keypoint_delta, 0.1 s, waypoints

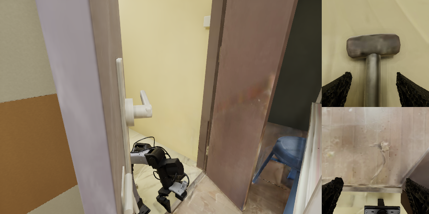R 68 683 544, 34 89 -30, -66 0 -75, 94. L -432 1054 918, -56 77 -30, -47 0 88, 68. Camera 1107, 0 34 94, 100 0 0

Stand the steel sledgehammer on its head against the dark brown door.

L497532496503501495500501503
